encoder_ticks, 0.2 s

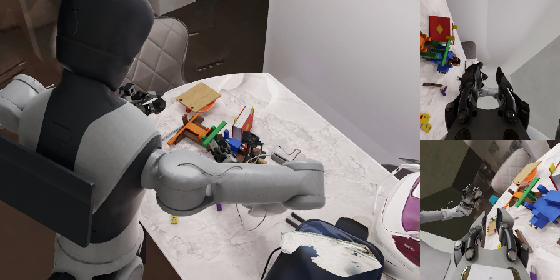R joints 0 -35 -51 -100 9 -40 -44, 386 -108 187, 49 87 5, 57 -28 -77, 22. L joints 74 -34 -41 -110 -50 -27 -1, 422 115 255, 73 -68 12, -1 17 99, 26. Camera -613 -669 1398, 60 35 -72, 50 -87 0
2051,1649,1462,915,2150,1587,1546,22,2888,1664,1576,792,1482,1742,2036,26

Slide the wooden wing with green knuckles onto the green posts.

2051,1649,1462,915,2150,1587,1546,23,2875,1677,1579,824,1520,1708,1982,26
